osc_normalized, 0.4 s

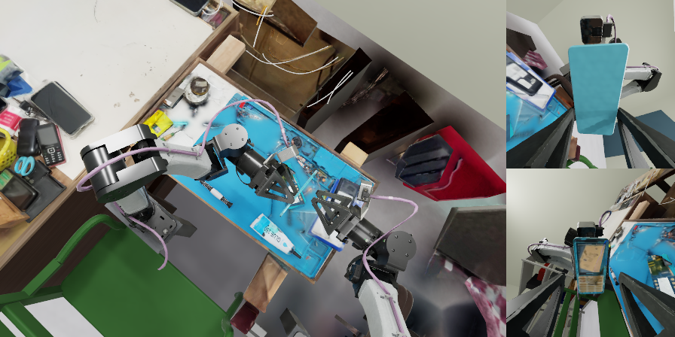R 295 -36 219, 0 100 -1, 47 -1 -88, 72. L 264 18 202, 0 -100 -2, -47 -1 88, 57. Camera 112 7 963, 19 15 -97, 64 -77 0

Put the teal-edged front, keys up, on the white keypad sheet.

[0.005, 0.095, 0.000, 0.000, 0.000, 0.000, -0.62, 0.000, 0.000, 0.000, 0.000, 0.000, 0.000, -0.19]
